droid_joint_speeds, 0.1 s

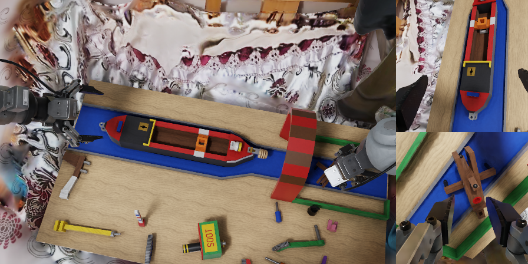R joints -114 -44 58 104 22 -10 -43, 484 -276 223, 23 1 -97, 85 48 20, 37. L joints -36 -23 78 -75 -49 -13 65, 555 284 346, 25 -69 -68, -95 -4 -31, 94. Camera 106 59 1290, 40 1 -92, 3 -100 0

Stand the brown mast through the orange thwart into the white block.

[-0.16, -0.41, -0.01, -0.18, -0.28, 0.21, -0.11, 0.64, 0.29, 0.26, -0.34, 0.01, -0.31, 0.35, -0.04, 0.07]
